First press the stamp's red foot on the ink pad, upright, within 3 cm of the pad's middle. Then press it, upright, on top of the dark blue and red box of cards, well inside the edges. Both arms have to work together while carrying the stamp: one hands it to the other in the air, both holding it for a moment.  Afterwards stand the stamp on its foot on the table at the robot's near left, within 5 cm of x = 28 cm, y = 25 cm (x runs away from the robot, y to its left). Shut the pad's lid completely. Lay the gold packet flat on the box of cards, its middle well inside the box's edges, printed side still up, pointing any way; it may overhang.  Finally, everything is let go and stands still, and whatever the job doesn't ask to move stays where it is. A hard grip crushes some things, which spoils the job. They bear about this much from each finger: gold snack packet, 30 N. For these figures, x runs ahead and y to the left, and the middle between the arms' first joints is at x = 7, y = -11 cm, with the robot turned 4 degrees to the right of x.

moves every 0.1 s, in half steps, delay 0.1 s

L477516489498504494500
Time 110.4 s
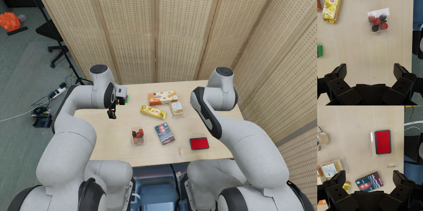C557 R570707371498600501500501400085e571623252 L446706372500600501499501400085e445622252

L455530476495510488500
L448534474497510487500
L434546465494512484493
L430550460494514484493
L425554457495516483493
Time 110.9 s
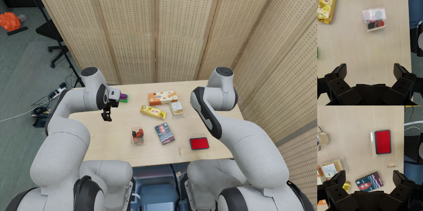C557 R570707371498600501500501400085e571623252 L439710369507600498494499400081e444622252

L440544465497512487500
L436546466495512488500
L433550466495514488500
L423556461494516487500
L435550469494512490500
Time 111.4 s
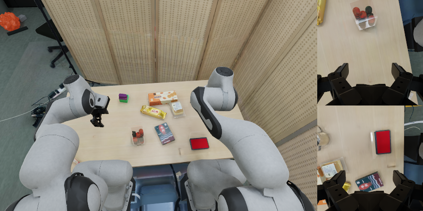C557 R570707371498600501500501400085e571623252 L429716362518598496486498401078e442622252

L431554467491512490491
L428556467491516490491
L419562462489518488492
L431552470491514490500
L427550471491514490500
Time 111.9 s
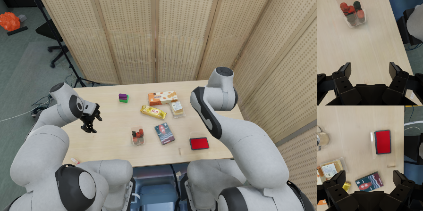C557 R570707371498600501500501400085e571623252 L418724356528596492478498403069e439621255

L421550471488514489500
L411556466488518487500
L425548470488514492500
L423550467486514491492
L422550462485516489492
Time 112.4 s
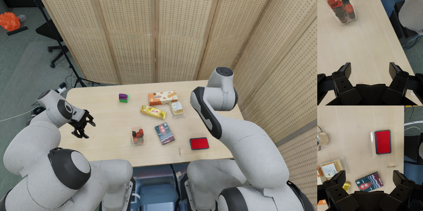C557 R570707371498600501500501400085e571623252 L406732351536593488470499405069e435618266

L415554458485518486492
L430544466487516488500
L430546469485516486495
L431546470485516484495
L427552468487516479500
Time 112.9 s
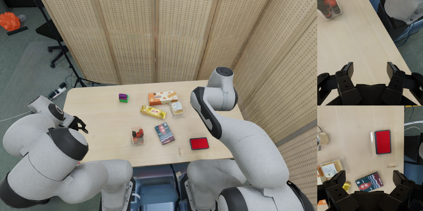C557 R570707371498600501500501400085e571623252 L395739344540590481462498407059e432616279

L439544476488512484500
L435548475487514485500
L434550473485516484500
L427552468486516481500
L436544473487512485500
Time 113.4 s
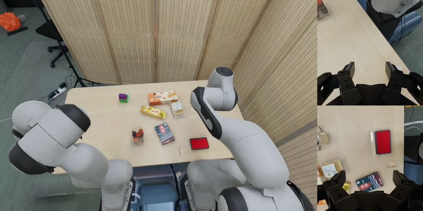C557 R570707371498600501500501400085e571623252 L384746339547585475454499411056e429617299

L433546469487512485492
L437544471488512484492
L441540472490510482492
L448538477491510484500
L456536480492508485500
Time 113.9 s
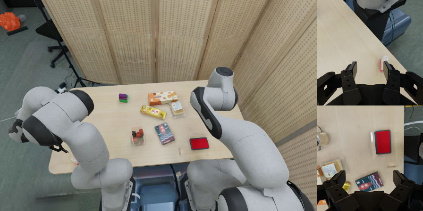C557 R570707371498600501500501400085e571623252 L372753333551579466447499415048e425624320

L469528490495506488500
L478522493496504490500
L480518496496502490500
L482516495496502490500
L481516493498502491500e466526519
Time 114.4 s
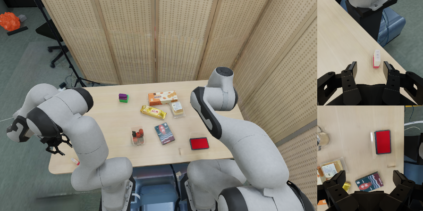C557 R570707371498600501500501400085e571623252 L368756331553576463444498417048e421629327

L481520493498502491500e465524515
L481520490498502491500
L481516487496504493500
L485510486496504493500
L491508490495504494500
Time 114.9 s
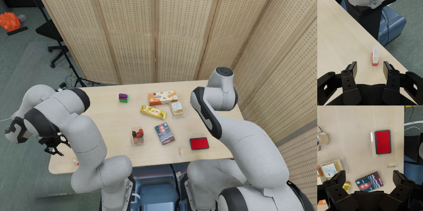C557 R570707371498600501500501400085e571623252 L366758331555575464444500417048e417631328

L493506493495504494500
L493506493495504494500
L493506493496504496500
L493506493496504496500
L493506493
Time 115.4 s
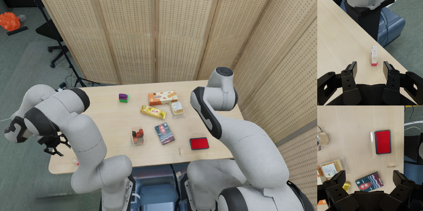C557 R570707371498600501500501400085e571623252 L365759330556574462443501418048e416632329

L496502496
hold
hold
L501496499
L501496499
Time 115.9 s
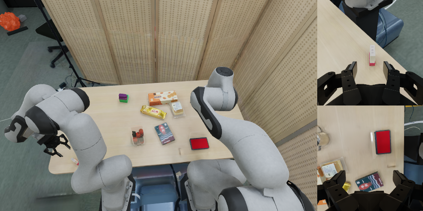C557 R570707371498600501500501400085e571623252 L364760330556572460442500418048e415634331

L501496499
L503496500
L503496500
L503496500
L503496500
L515520490
L525542480
L536564471501502501500
L539576468
L534572472e483508499
L527566476e479510497
L518556481501500501500
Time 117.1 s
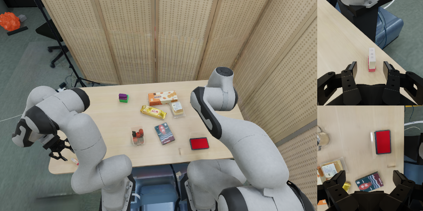C557 R570707371498600501500501400085e571623252 L370768326556572459441501419048e415634331

L510548481
L507540483
L507538486e485508498
L505534488e483506496
L507534486
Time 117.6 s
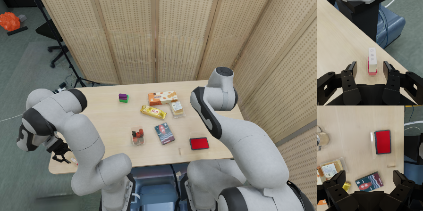C557 R570707371498600501500501400085e571623252 L373773323556572460440502420048e412635330

L507532486
L508530485497498505500
L508526488497500505500
L505522490497500505500e490502495
L502520493497500505500e490502495
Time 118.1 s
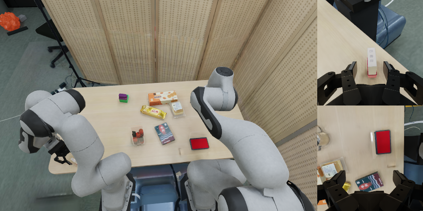C557 R570707371498600501500501400085e571623252 L374776322556572460440502420048e410635329

L500518494497498505500
L499514496497496505500
L499512496497496505460
L500510497498498504460
L503508497499498501460
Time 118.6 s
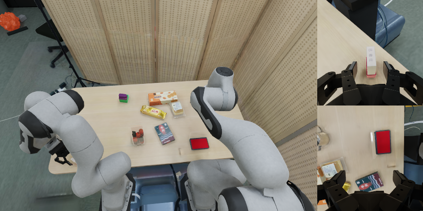C557 R570707371498600501500501400085e571623252 L374778321555573459440501420032e409636329

L503506497499498501468
L501504499500500500483
L501504499500500500483
L501502499500500500483
L501502499
L501502499
L501502499
L501502499
L501502499
L501502499
L501502499
L501502499
L501502499
L501502499
L501502499
L501502499
L500502500
L500502500
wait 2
L500472500
L500442500
L500434500
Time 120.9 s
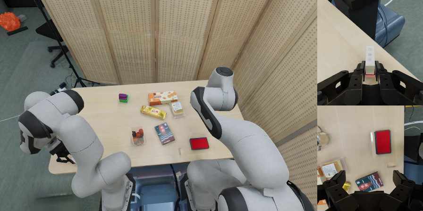C557 R570707371498600501500501400085e571623252 L374778321555573459440500420017e410635328

L503406503
L507386505
L509370508
L512392508
L526396514504496499490
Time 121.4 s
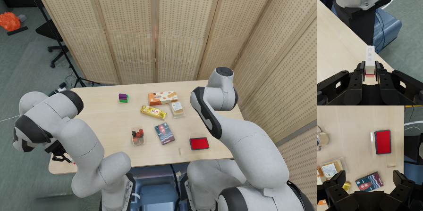C557 R570707371498600501500501400085e571623252 L373764321554573459440499420017e414629321

L541398520501494499490
L551394522500492497490
L543414518
L554426525501492499490
L569436530501488499490
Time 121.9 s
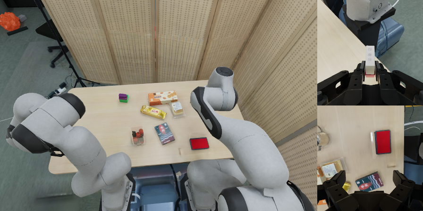C557 R570707371498600501500501400085e571623252 L378753324556573461443499418017e420622312

L586438537502486496490
L573448532504488496490
L581456541506486495490
L589462550506482495490
L600468556506480495490
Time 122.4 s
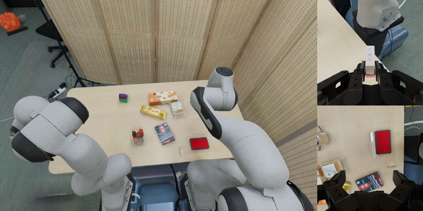C557 R570707371498600501500501400085e571623252 L388747328557574463449496414017e426618305

L585470548506484495490
R477504501500500503500 L586472549507484493490
R454508503500498506500 L587474554509482495490
R432510504499498508500 L595476560510478496490
R439510503498498507500 L579476550510482496490
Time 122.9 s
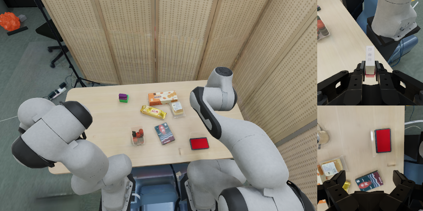C557 R567707371496600501501501400085e571623252 L402746336561573468458496410017e430617299

R427516505499500508492 L583474549509482495490
R419520508498500510492 L586472552509482495490
R406526508498500513493 L594474558509480495490
R422526508497500508500 L581474549507484496490
R419528508495500510495 L583474549507484496490
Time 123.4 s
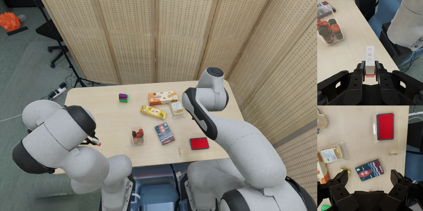C557 R554707372491600502502502400077e573622253 L414746342563573474465496406017e433615295

R414530509496500511495 L587474554509482495490
R406528511495500512500 L596472557509480495490
R423526509495500510500 L582472548509484495490
R420526509495500510495 L585472548509484495490
R414524512496500511495 L588472551509482495490
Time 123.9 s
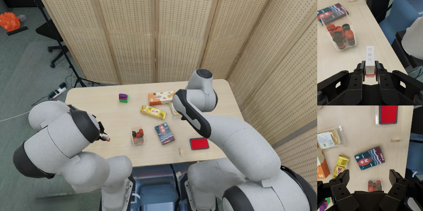C557 R540710372485599501504502400072e574620257 L427745349564574479474496404017e437615292

R403522514495500512500 L596472557509480495490
R419518510495500510500 L582472548509484495490
R416518513495500510495 L585470548507484493490
R411520514495500510495 L586470549507482493490
R401522515495500512500 L596468554507480493490
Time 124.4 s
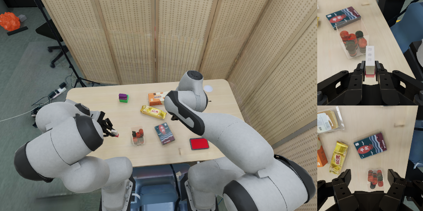C557 R525713373479598501505502400065e574618262 L439745356565575486483496402017e439614289

R417520512495500510500 L582470545507484493490
R413522513495500510495 L585470545507486493490
R408522514494500511495 L588468548507484493490
R398522515495498512500 L596468554507482493490
R416520513495500510500 L582468545507484493490
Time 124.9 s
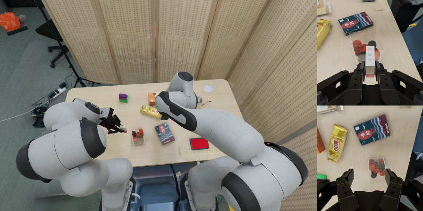C557 R509715374472596500507502400058e572616270 L454745364565575494494497400017e442614287

R416522513494500508495 L584468544507486493490
R420520512494500508495 L580468542508486491490
R420520512495500510500 L578468540508486491490
R426518512495500510500 L571468536506488492490
R436518512495500507500 L563468532506490492490
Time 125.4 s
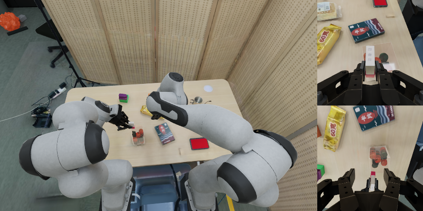C557 R496717375467594499508502400053e570615278 L465745370565576499502497400017e443614287

R454516508496500504500 L549468526506492492490
R460514509496502504500 L544468523506492492490
R464512508497502505500 L541468522506492489490
R464510508497502505500 L543468521506494489490
R464512505 L543470521505494490490
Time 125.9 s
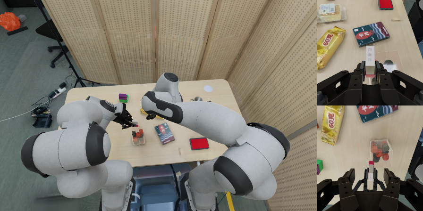C557 R490718375465594498509501400053e568614282 L469744372565576502505498400017e444614287

R464512505 L543470521506494492490
R464512505496502504500 L543470521506496492490
R466512506 L541470520506496492490
R471512507 L536470516505496490490
R478512506 L532470515505496490490
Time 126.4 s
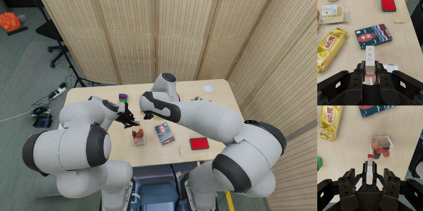C557 R487718375464593498509501400053e567614284 L472744374565576503507498400017e445614287

R481510506 L529470515505498490490
R483510505 L526470514505498490490
R484508503 L528470513505498490490
R484510503 L528470513505498490490
R487510503 L523472511506500492490
